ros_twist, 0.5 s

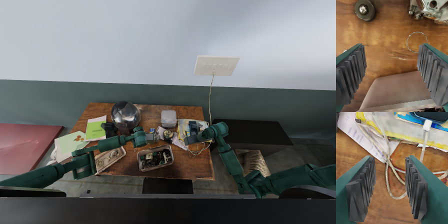R 372 -174 158, 26 6 -96, 21 -98 0, 28. L 388 174 95, 16 6 -99, 5 -100 -5, 49. Base. Camera 61 -1 904, 61 0 -79, 0 -100 0

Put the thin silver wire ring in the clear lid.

right_twist: {linear: {x: 0.000, y: 0.000, z: 0.000}, angular: {x: 0.00, y: 0.00, z: 0.00}}
right_gripper: {position: 0.027}
left_twist: {linear: {x: 0.021, y: -0.082, z: -0.057}, angular: {x: -0.10, y: -0.20, z: 0.40}}
left_gripper: {position: 0.049}
cmd_vel: {linear: {x: 0.000, y: 0.000}, angular: {z: 0.000}}
